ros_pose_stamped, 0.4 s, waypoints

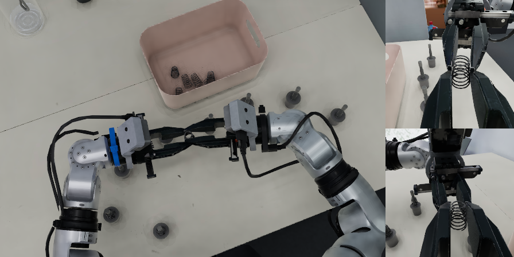R 306 -59 170, 28 95 -14, 96 -28 -1, 15. L 307 -49 156, -12 -99 -6, -99 12 2, 17. Camera 73 17 954, 29 -10 -95, -32 -95 0
right_pose: {position: {x: 0.3058, y: -0.0586, z: 0.1699}, orientation: {x: -0.605, y: -0.451, z: -0.523, w: 0.395}}
right_gripper: {position: 0.0150}
left_pose: {position: {x: 0.3074, y: -0.0491, z: 0.1556}, orientation: {x: 0.488, y: -0.542, z: 0.450, w: 0.516}}
left_gripper: {position: 0.0167}

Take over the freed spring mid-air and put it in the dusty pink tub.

right_pose: {position: {x: 0.3062, y: -0.0577, z: 0.1694}, orientation: {x: -0.608, y: -0.453, z: -0.521, w: 0.392}}
right_gripper: {position: 0.0040}
left_pose: {position: {x: 0.3081, y: -0.0463, z: 0.1561}, orientation: {x: 0.488, y: -0.542, z: 0.449, w: 0.516}}
left_gripper: {position: 0.0339}
